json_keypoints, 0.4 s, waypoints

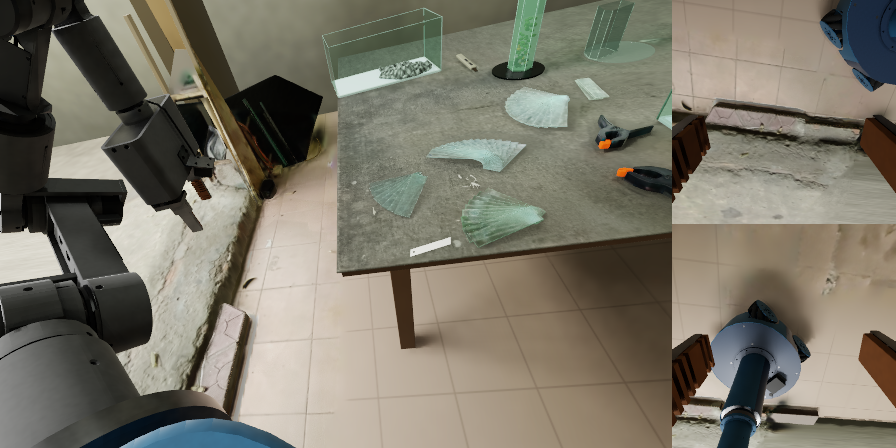R 272 -486 269, -1 0 -100, -67 -74 0, 68. L 282 489 270, 1 0 -100, -67 -74 0, 68. Base. Head 42 48. Camera 177 37 545, 46 58 -68, 64 -74 -20
{"right": {"points": [272.8, -486.2, 389.0, 301.5, -453.5, 268.8, 242.7, -519.0, 269.2]}, "left": {"points": [281.1, 488.8, 389.6, 252.4, 456.2, 269.4, 311.4, 521.4, 269.8]}, "base": [0.0, 0.0, 0.000], "head": [0.731, 0.838]}

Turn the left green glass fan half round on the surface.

{"right": {"points": [272.5, -486.2, 389.0, 301.2, -453.7, 268.8, 242.4, -519.2, 269.2]}, "base": [19.1, -7.5, -0.038]}
